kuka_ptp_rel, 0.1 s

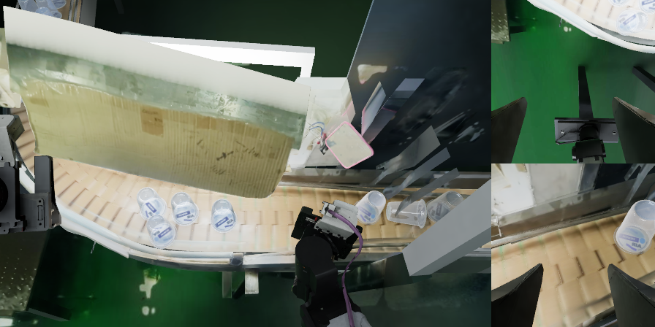R joints 17 69 13 40 41 13, 321 -235 113, 89 -41 -21, -43 -90 -4, 65. L joints 12 86 110 -87 4 11, 274 273 311, 46 2 -89, 0 -100 -2, 87. Camera 45 -46 811, 52 -4 -86, -7 -100 0

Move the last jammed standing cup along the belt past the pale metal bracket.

R: PTP_REL {A1 -2.96, A2 2.08, A3 1.22, A4 1.76, A5 -1.66, A6 -0.49}
R: GRIP(64.0)
